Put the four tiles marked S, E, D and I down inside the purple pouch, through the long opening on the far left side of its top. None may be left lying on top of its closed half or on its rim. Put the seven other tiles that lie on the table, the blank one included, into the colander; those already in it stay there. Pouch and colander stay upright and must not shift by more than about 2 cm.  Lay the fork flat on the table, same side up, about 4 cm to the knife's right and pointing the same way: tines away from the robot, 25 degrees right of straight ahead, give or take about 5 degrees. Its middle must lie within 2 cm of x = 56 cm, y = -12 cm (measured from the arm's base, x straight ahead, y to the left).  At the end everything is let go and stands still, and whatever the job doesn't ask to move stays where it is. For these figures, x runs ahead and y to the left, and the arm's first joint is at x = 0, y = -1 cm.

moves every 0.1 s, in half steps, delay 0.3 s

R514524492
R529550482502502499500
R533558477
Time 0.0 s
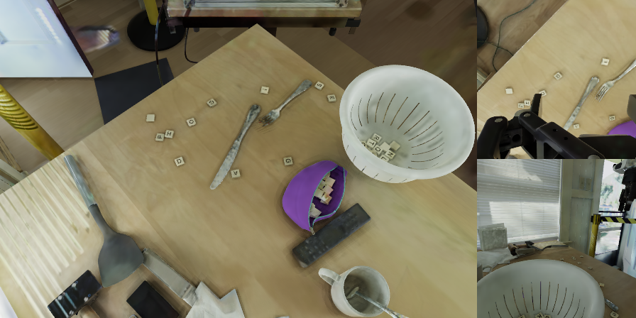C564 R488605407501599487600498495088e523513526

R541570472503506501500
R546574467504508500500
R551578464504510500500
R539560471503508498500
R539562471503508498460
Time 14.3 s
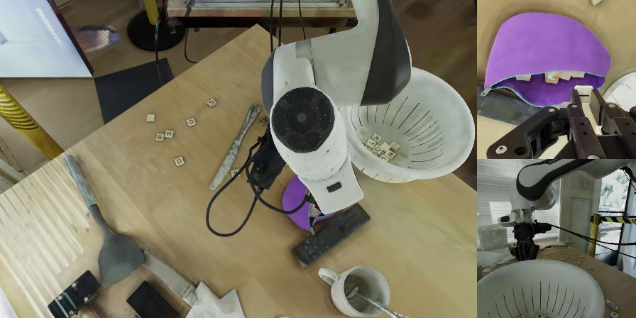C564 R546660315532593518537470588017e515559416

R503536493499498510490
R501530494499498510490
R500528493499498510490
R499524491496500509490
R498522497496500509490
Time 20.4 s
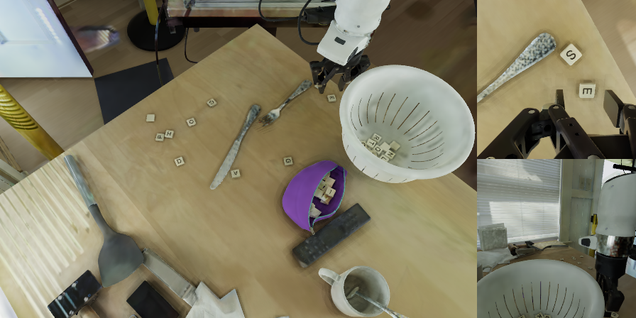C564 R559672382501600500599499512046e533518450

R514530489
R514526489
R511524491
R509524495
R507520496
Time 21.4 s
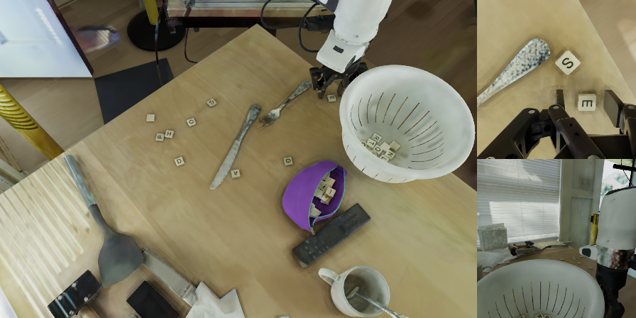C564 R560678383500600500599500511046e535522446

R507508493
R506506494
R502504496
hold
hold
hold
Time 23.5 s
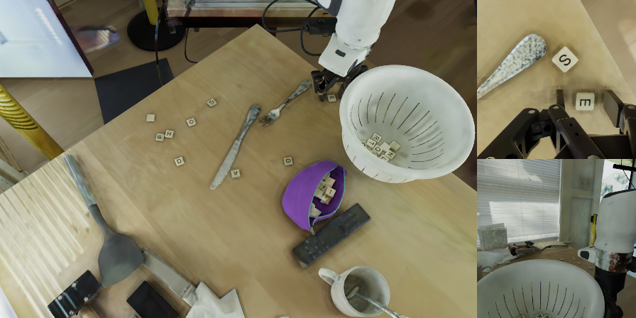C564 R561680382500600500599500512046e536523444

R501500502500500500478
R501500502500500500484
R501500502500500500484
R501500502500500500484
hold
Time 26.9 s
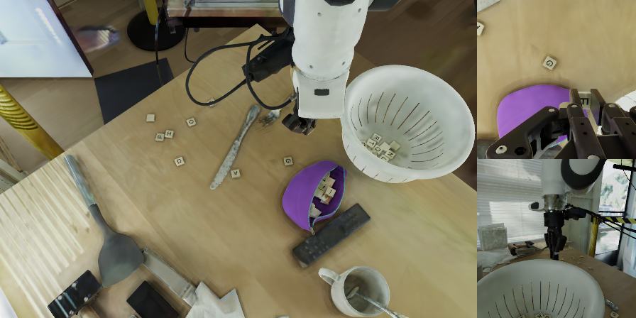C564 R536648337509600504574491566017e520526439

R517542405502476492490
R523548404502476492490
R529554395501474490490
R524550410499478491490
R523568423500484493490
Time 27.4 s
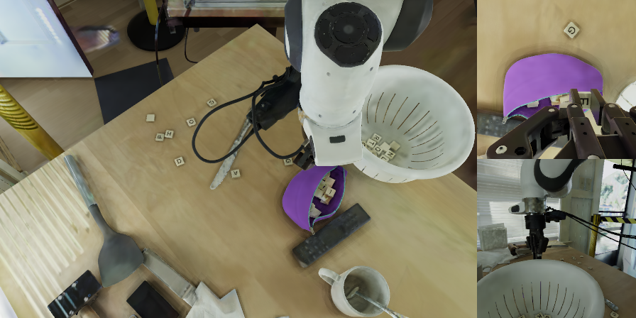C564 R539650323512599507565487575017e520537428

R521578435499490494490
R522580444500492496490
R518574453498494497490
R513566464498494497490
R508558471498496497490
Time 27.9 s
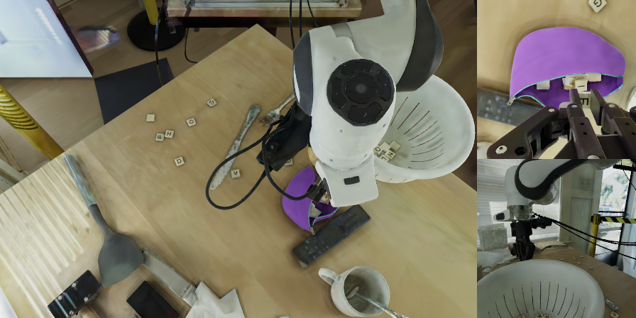C564 R544658312513599510557484581017e522554418

R502550477
R500544481
R499540484
R499534484496496498490
R500532488496496498490
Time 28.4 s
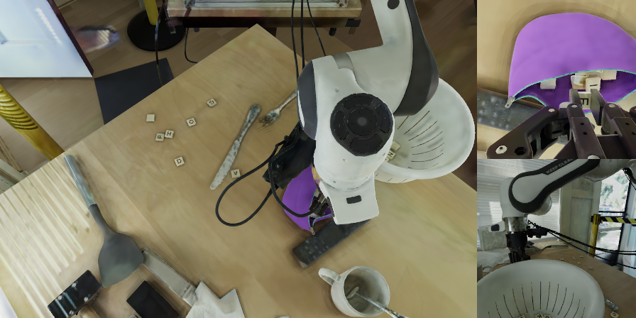C564 R546666309514598511556483581017e523563415

R499532491496496498490
R499532494493496497490
R499530494493496497490
R497528492493496497490
R496522493496496498514
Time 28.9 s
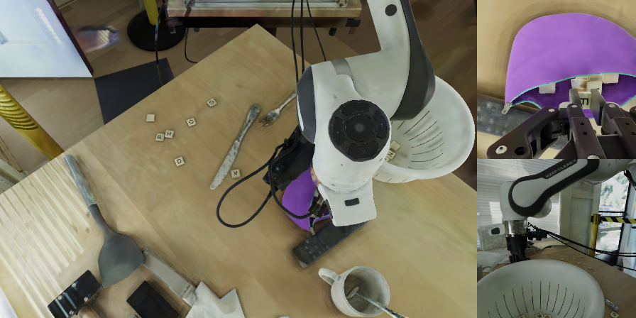C564 R547669310514598512556483581017e523564414

R495518491496496498512
R496518490496496498512
R496518490496496498500
R496518490496498498500
R496516493
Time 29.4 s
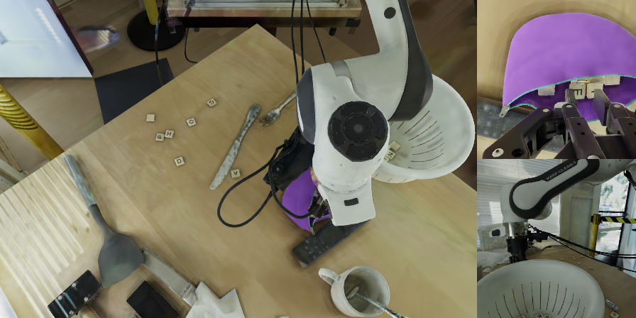C564 R547670310514598511556483581027e523564414

R497512495
R500504496
hold
R503496498
R503496498
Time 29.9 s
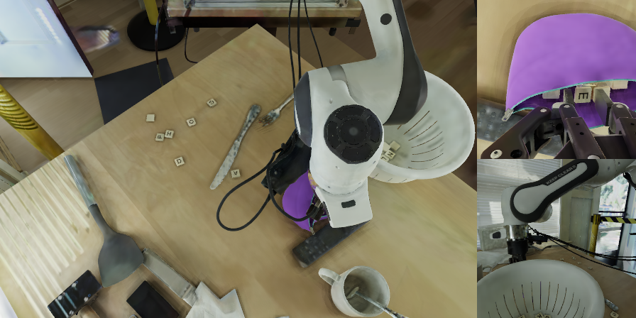C564 R546673309514599510555484582029e523565414

R503496498
R503496498
hold
hold
hold
hold
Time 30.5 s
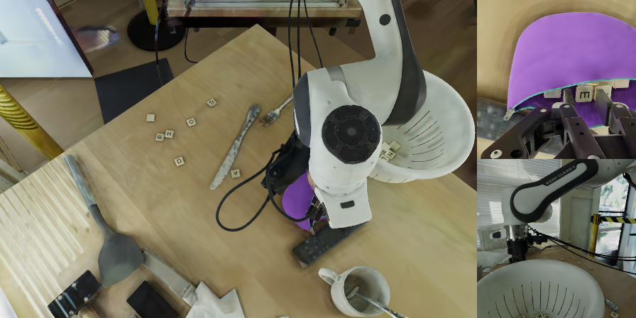C564 R546673309514598509555484582029e523566414

hold
R494468499
R491434496
R474402516
R462380538501500502500
R456392570500500504517
R457414597501500506517
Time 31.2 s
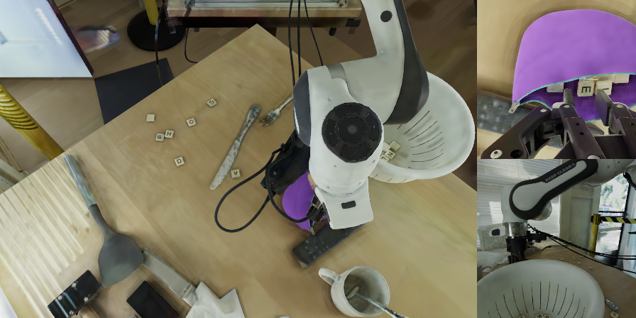C564 R546670307515599509555484582029e523565414

R463438615501500506514
R474454625
R482462631499502506500
R488464632499502506500
R497468636497502507500
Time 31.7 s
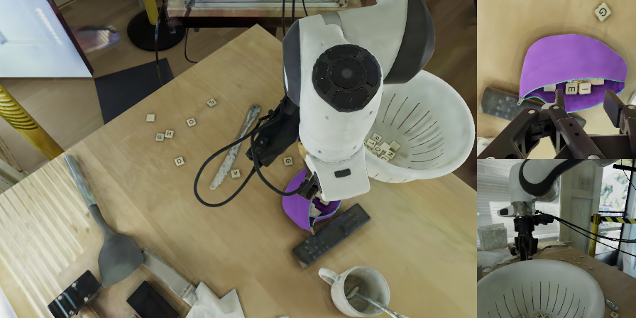C564 R539653314513599507556486582046e520548422

R502474637497502507500
R506478635497504507500
R512488634497504507500
R515496632495506508500
R519500629495506508500
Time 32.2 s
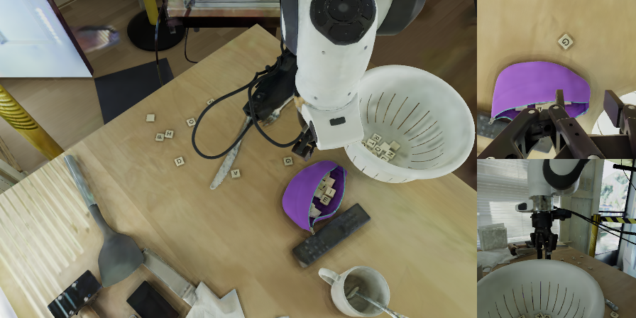C564 R537648331511599507556488582046e519531434

R522508627495508508500
R525512624495508508500
R525516621494506509500
R528522617494506509500
R527526615494506509500
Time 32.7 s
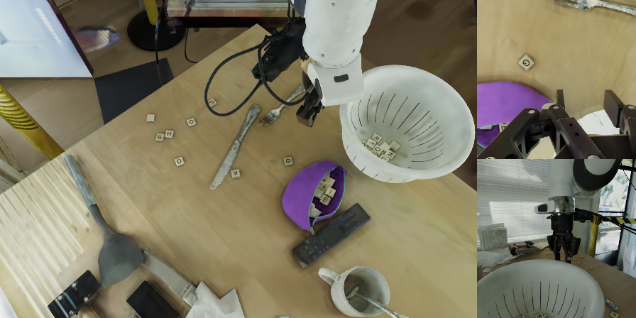C564 R541650350508599506557490582046e521521445

R525528609494506509500
R523532606494506509500
R522536604494504509500
R522538600492504510500
R519542596492504510500
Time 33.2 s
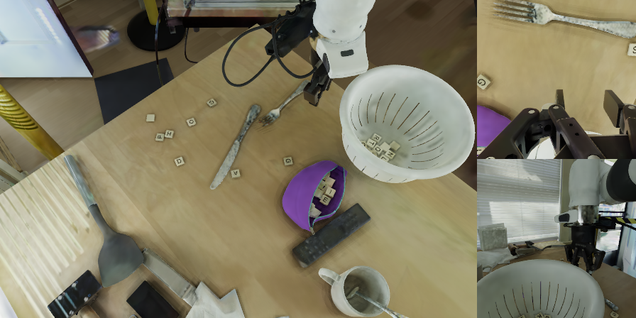C564 R547657367506600504559493580046e524516452

R520540589494504509500
R516536579494502509500
R512530565494502509500
R505518546494502506500
R503520536496502505500
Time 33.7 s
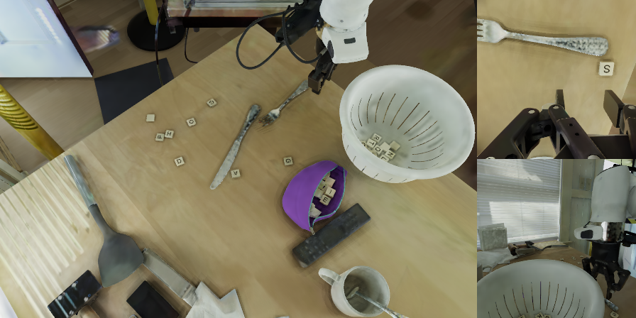C564 R552666382503600503560496580046e526515454

R501520528
R501522525
R503524524
R503522524
R505520523
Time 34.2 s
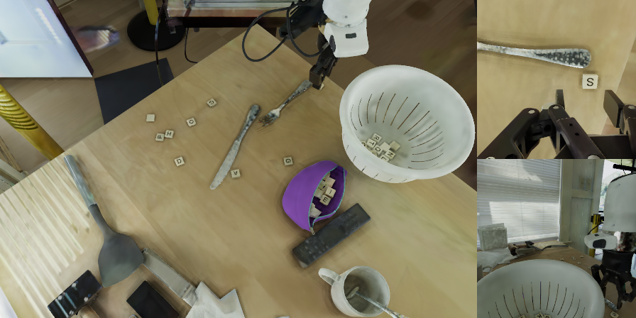C564 R553671388501600501561498579046e528516454

R505518523
R505518523
R504514521
R502508518
R501504516
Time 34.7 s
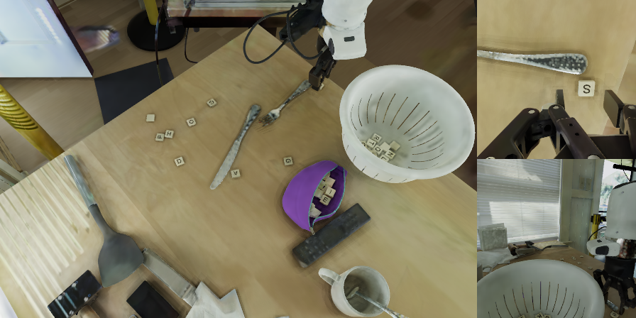C564 R554674390501600501561498579046e529517451

R500500514
R501500513
R501500513
R501498513
R499498510
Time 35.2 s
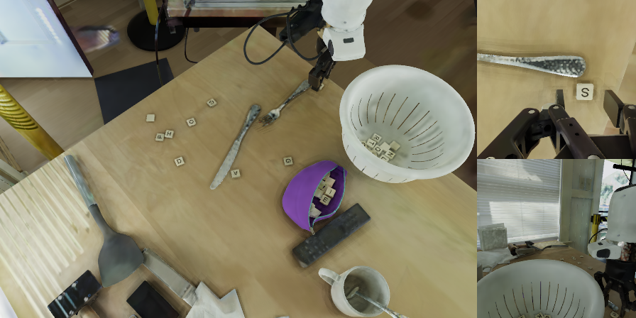C564 R554676390501600501561499579046e529518450

R499494506
R498494501
R497492499
R497492499
R498494501
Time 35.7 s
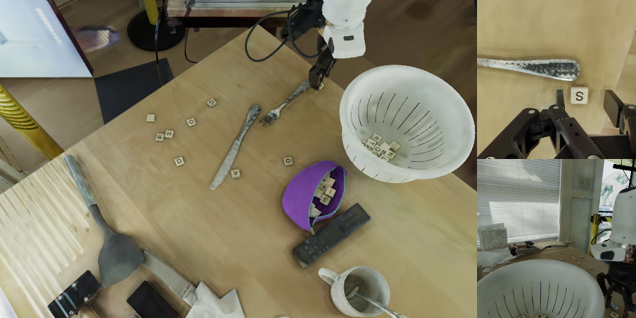C564 R555677392500600501561499579046e530518450

hold
hold
hold
hold
hold
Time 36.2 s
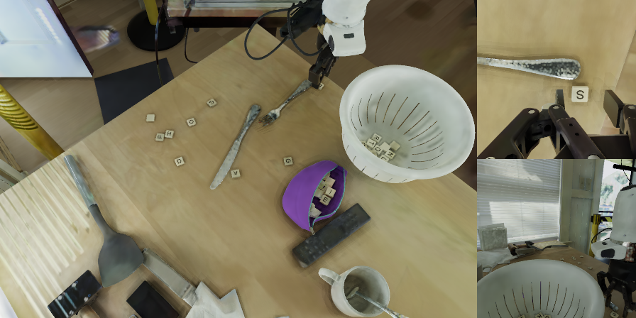C564 R554675392500600500561500579046e529517451

R501506497
R501510494
R501516494
R501522494
R501524494
R503526493
R506524491
R506522491
R506522491
R505518490
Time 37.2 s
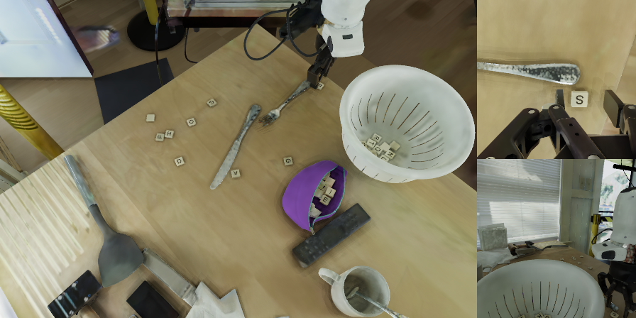C564 R554677393499600501561500579046e530517451

R505518490
R505516490
R505514490
R505514490
R507514489
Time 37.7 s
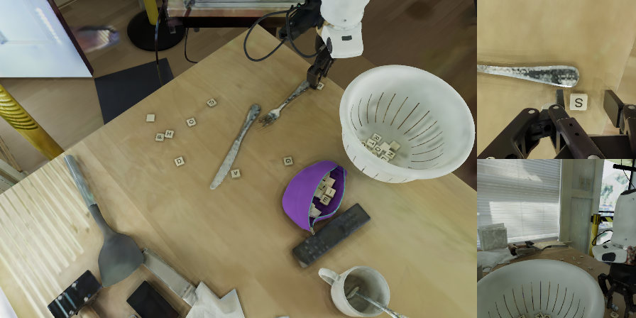C564 R554678393499600501561500579046e530518450

R505514490
R504510491
R503506493
R501502497
hold
hold
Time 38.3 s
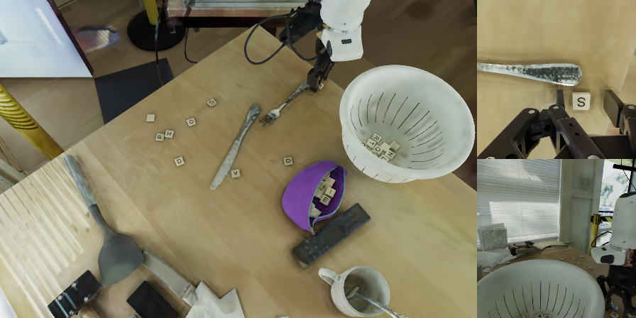C564 R554680392500600500561500579046e530519448

hold
hold
hold
hold
hold
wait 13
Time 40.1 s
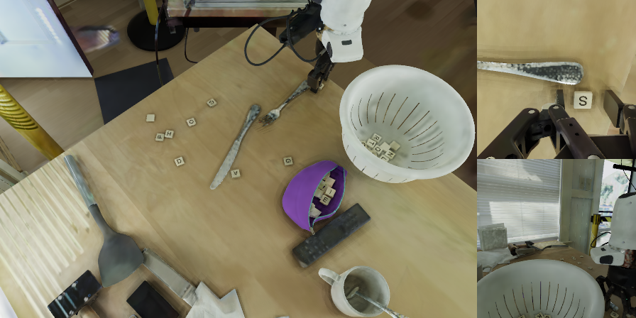C564 R554680392500600500561500579046e530519447

hold
R502500499500500500460
R502500499500500500460
R502500499500500500460
R500500500500500500468
R499500498500500500478
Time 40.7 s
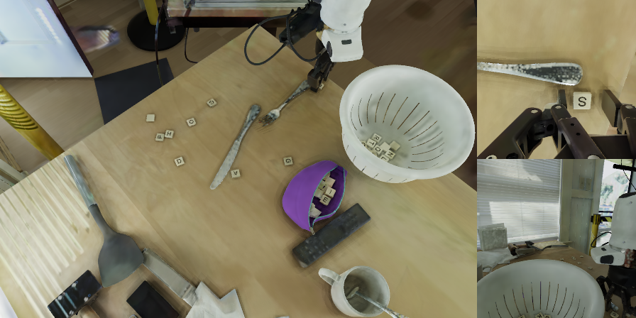C564 R554680392500600500561500579043e530519448

R499500498500500500484
R499500498500500500484
R499500498500500500484
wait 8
R495470484501500497490
R490438469502498496490
R477418436504494491490
R466408411506490487490
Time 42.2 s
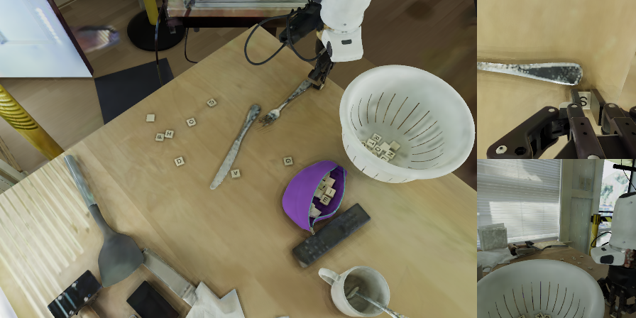C564 R554679392500600500561500579017e530519448

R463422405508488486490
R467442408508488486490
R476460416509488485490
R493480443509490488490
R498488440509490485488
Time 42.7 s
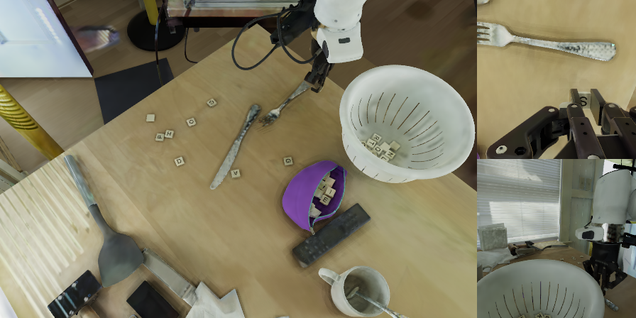C564 R548665378504600500559498581017e525516453

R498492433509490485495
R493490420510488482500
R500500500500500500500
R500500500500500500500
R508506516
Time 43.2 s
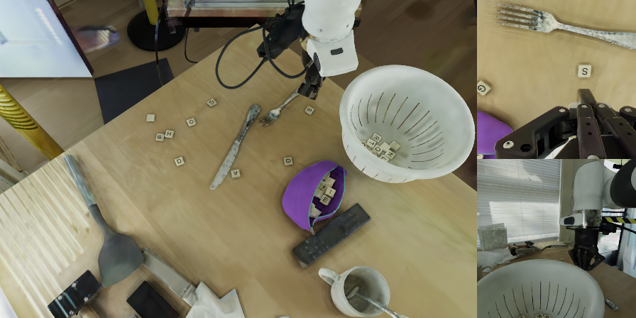C564 R543659367508600502555494583001e521516452

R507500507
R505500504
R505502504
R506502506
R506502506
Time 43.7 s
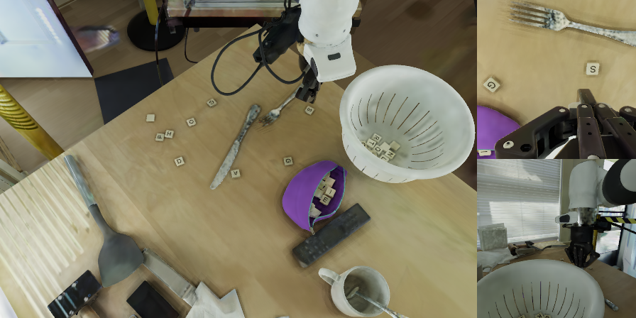C564 R542657364508600503554493584001e520517451

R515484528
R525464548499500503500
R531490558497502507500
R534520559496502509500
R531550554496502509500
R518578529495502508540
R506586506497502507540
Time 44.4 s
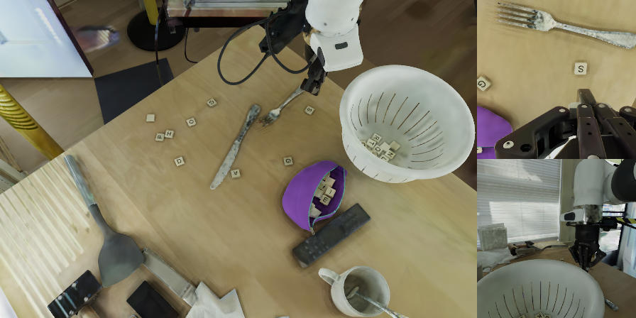C564 R545656369506600503554494584001e522515454

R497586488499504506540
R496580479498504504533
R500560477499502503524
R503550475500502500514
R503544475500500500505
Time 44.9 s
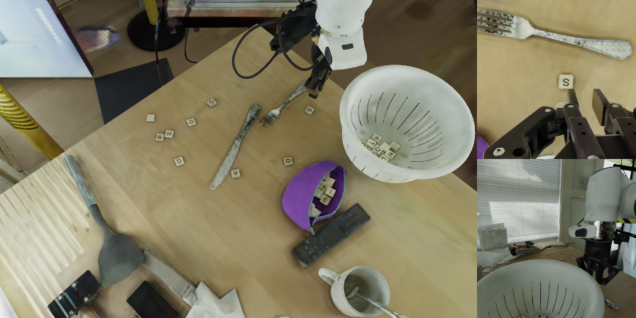C564 R547666375500600500555500583027e524517451

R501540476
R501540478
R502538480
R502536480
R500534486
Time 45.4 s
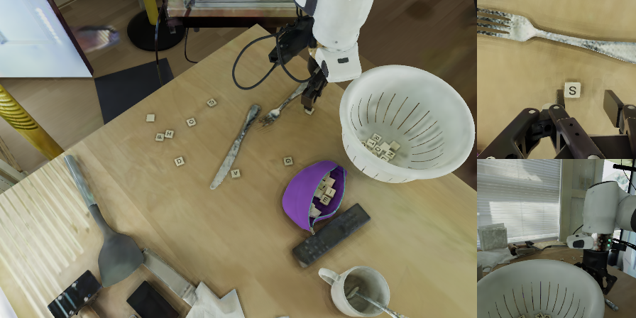C564 R547673373500600500555500583046e524521445

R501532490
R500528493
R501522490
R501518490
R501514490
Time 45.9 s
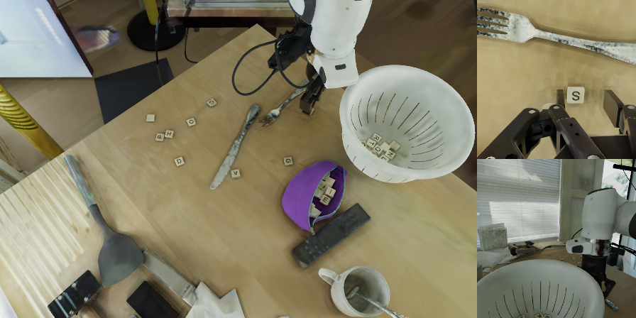C564 R547677373500600500555500583046e525523442

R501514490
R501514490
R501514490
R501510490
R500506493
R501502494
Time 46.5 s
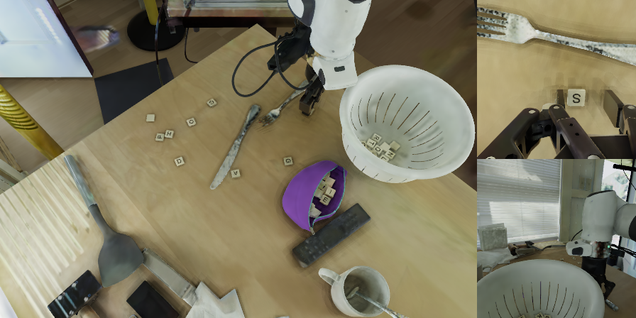C564 R547679373500600500555500583046e525524441

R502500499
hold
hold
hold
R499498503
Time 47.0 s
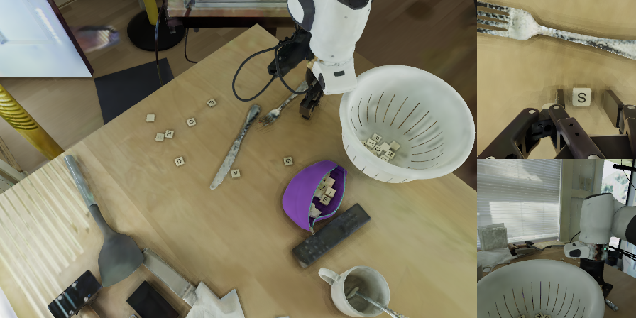C564 R547680372500600500556500583046e525525440

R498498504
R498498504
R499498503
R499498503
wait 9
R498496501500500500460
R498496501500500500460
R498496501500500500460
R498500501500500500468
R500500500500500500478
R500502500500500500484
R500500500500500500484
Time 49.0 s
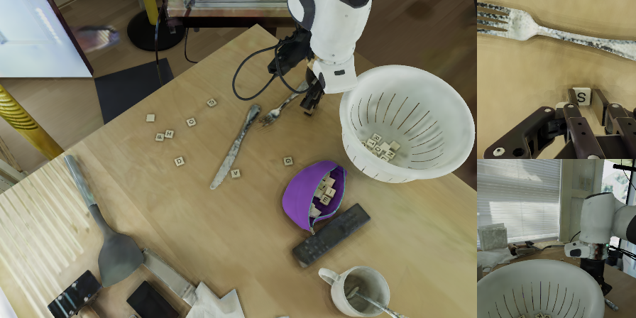C564 R547680372500600500556500583020e525525440

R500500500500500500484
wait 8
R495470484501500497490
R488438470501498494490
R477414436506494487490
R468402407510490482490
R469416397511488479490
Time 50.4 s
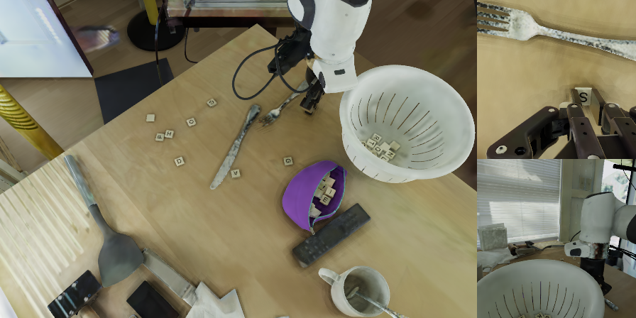C564 R547678371500600499556501583017e524524441

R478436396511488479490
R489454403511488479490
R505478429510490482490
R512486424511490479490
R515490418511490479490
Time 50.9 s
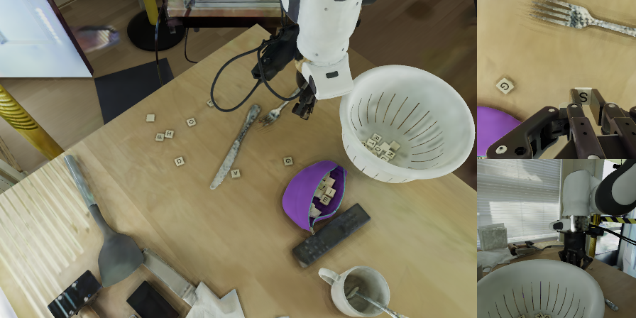C564 R539662356506600502552495585017e518522444

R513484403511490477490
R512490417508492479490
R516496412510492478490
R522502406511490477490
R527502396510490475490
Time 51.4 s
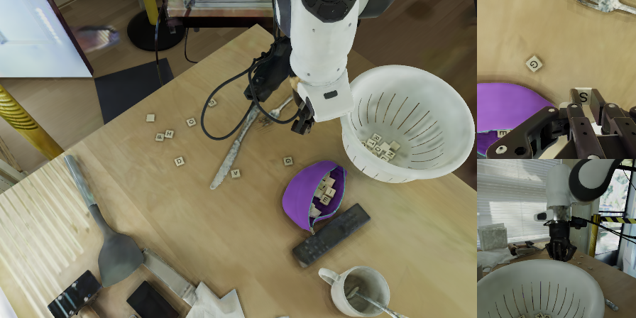C564 R538656344512599507548488587017e515527438

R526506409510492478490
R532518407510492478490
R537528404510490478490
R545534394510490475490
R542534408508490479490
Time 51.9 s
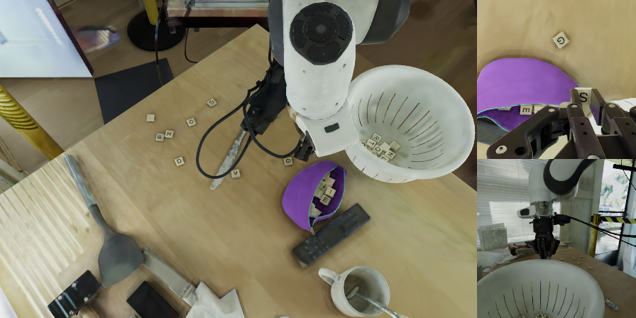C564 R539653330518598512544481588017e513537429

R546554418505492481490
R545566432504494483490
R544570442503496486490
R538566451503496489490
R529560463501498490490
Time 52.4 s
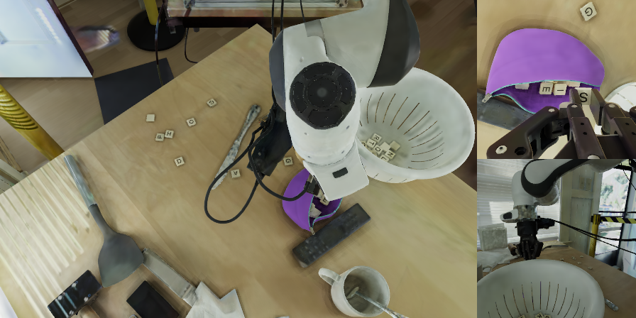C564 R543657317524596516539475588017e514553419

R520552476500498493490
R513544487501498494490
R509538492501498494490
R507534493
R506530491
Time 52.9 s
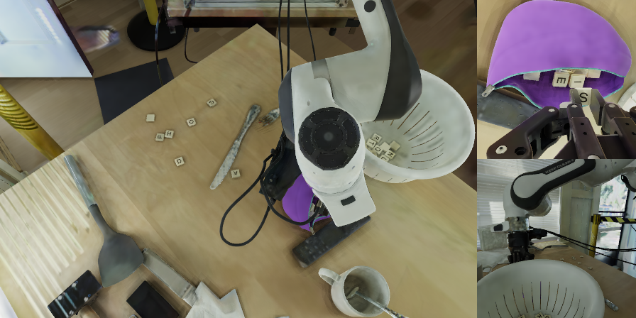C564 R549666312527595517538473588017e518566414

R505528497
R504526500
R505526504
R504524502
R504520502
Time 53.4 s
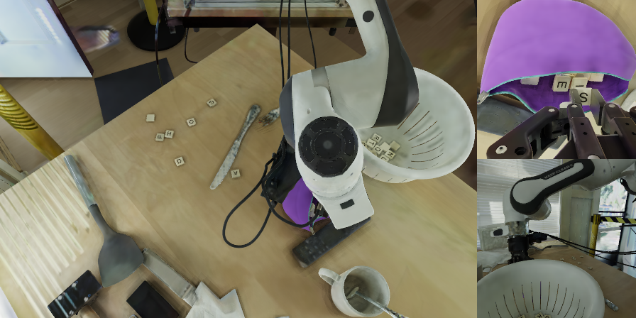C564 R550669313527594519538472588017e518569413

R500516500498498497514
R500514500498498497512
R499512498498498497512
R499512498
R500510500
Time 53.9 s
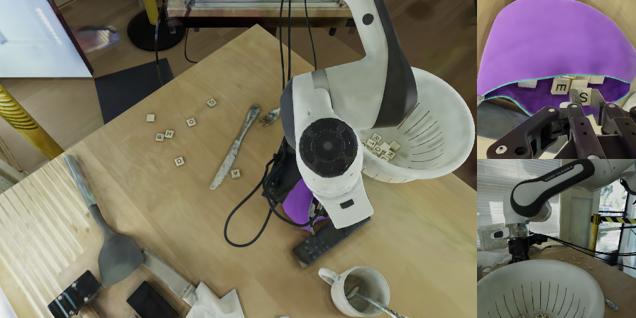C564 R551671313527594519538472588021e518569413

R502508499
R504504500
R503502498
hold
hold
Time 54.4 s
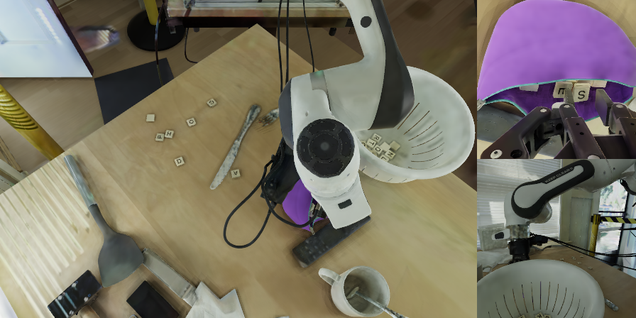C564 R550672313528594518537472589029e518569413

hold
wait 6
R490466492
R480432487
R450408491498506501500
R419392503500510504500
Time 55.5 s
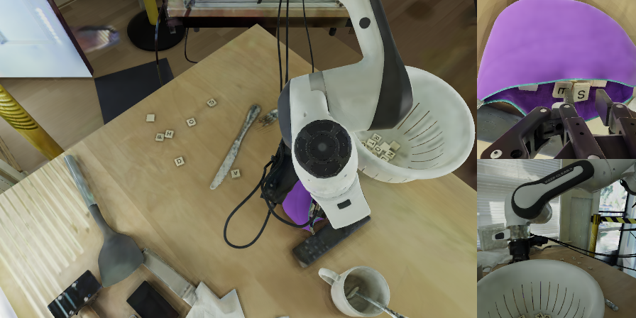C564 R551672313529594518537472589029e518569414

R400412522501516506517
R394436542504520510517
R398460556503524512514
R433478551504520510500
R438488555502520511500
